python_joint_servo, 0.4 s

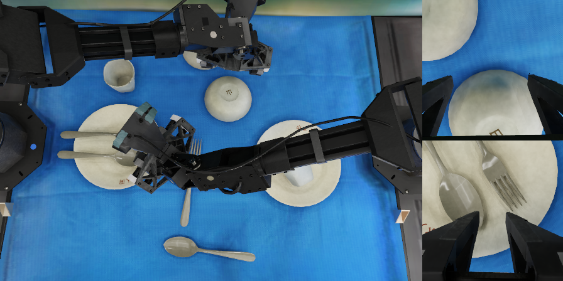R joints 10 37 -7 -51 36 78, -7 134 74, 37 58 -72, 85 -53 0, 22. L joints 15 41 -26 16 69 -73, 197 -51 68, 29 -3 -96, -13 -99 -1, 66. Camera -137 6 678, 24 -2 -97, 1 -100 2
right.servo_j([0.167, 0.639, -0.116, -0.890, 0.623, 1.366])
right.gripper.move(0.022)
left.servo_j([0.270, 0.723, -0.456, 0.282, 1.206, -1.267])
left.gripper.move(0.066)

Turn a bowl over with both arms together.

right.servo_j([0.242, 0.617, -0.061, -0.981, 0.901, 1.717])
right.gripper.move(0.030)
left.servo_j([0.268, 0.706, -0.462, 0.297, 1.205, -1.272])
left.gripper.move(0.067)
